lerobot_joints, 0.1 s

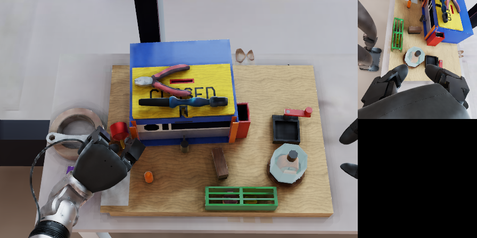R joints -26 -95 50 -1 41 -10 -12, 303 -246 188, 22 64 -74, 95 3 31, 30, tips -12 57 127, -12 95 125, -47 34 57. L joints -25 32 -30 43 93 -1 67, 363 139 51, 69 -24 -68, 19 -85 49, 21, tips 24 63 119, 28 91 124, 51 33 44. Camera 3 2 892, 45 3 -89, 4 -100 -1
{"right_j1.pos": -26.4, "right_j2.pos": -95.5, "right_j3.pos": 50.5, "right_j4.pos": -1.2, "right_j5.pos": 40.7, "right_j6.pos": -10.4, "right_j7.pos": -12.1, "right_grip.pos": 31, "right_thumb_x.pos": -11.8, "right_thumb_y.pos": 57.2, "right_thumb_z.pos": 127.1, "right_index_x.pos": -12.5, "right_index_y.pos": 95.3, "right_index_z.pos": 124.6, "right_middle_x.pos": -47.3, "right_middle_y.pos": 34.2, "right_middle_z.pos": 56.8, "left_j1.pos": -24.7, "left_j2.pos": 31.9, "left_j3.pos": -29.9, "left_j4.pos": 42.8, "left_j5.pos": 92.9, "left_j6.pos": -1.0, "left_j7.pos": 66.8, "left_grip.pos": 22, "left_thumb_x.pos": 23.9, "left_thumb_y.pos": 63.3, "left_thumb_z.pos": 119.1, "left_index_x.pos": 27.6, "left_index_y.pos": 90.6, "left_index_z.pos": 124.2, "left_middle_x.pos": 51.0, "left_middle_y.pos": 33.2, "left_middle_z.pos": 44.3}

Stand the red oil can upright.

{"right_j1.pos": -26.4, "right_j2.pos": -95.5, "right_j3.pos": 50.5, "right_j4.pos": -1.2, "right_j5.pos": 40.7, "right_j6.pos": -10.4, "right_j7.pos": -12.1, "right_grip.pos": 38, "right_thumb_x.pos": -11.7, "right_thumb_y.pos": 58.0, "right_thumb_z.pos": 126.9, "right_index_x.pos": -12.5, "right_index_y.pos": 95.3, "right_index_z.pos": 124.6, "right_middle_x.pos": -47.3, "right_middle_y.pos": 34.2, "right_middle_z.pos": 56.8, "left_j1.pos": -24.9, "left_j2.pos": 31.7, "left_j3.pos": -30.2, "left_j4.pos": 43.2, "left_j5.pos": 92.9, "left_j6.pos": -1.2, "left_j7.pos": 66.6, "left_grip.pos": 0, "left_thumb_x.pos": 21.2, "left_thumb_y.pos": 71.7, "left_thumb_z.pos": 116.6, "left_index_x.pos": 25.2, "left_index_y.pos": 83.1, "left_index_z.pos": 121.6, "left_middle_x.pos": 51.0, "left_middle_y.pos": 33.2, "left_middle_z.pos": 44.3}
